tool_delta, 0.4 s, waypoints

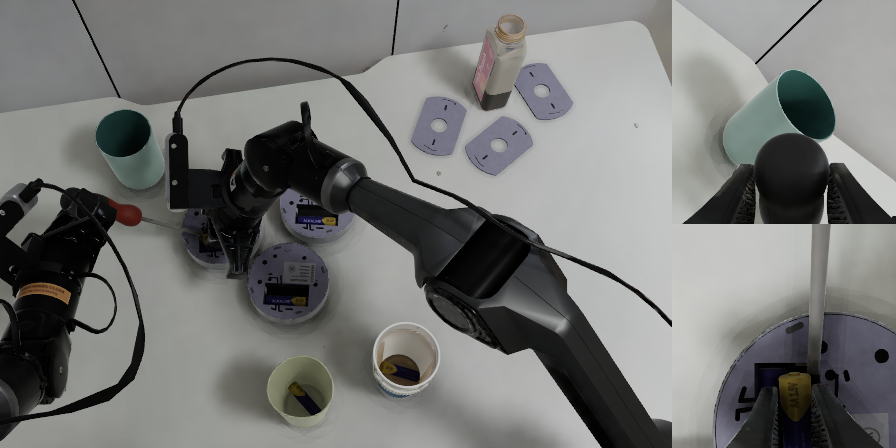R -155 893 367, -44 90 -4, -9 0 100, 13. L -288 768 346, -3 42 91, 71 -63 31, 29. Camera 941, 0 92 39, 100 0 0

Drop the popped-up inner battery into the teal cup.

R512500476500500500492 L519499494499500499480
